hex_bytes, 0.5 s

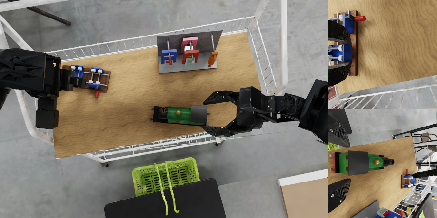R 112 858 186, -76 64 8, 10 0 100, 66. L -274 901 298, 2 97 25, -99 -1 12, 38. Camera 979, 0 97 23, 100 0 0

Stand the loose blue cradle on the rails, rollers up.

8008008008008008004AF7FD7FC7FC8008008006F7
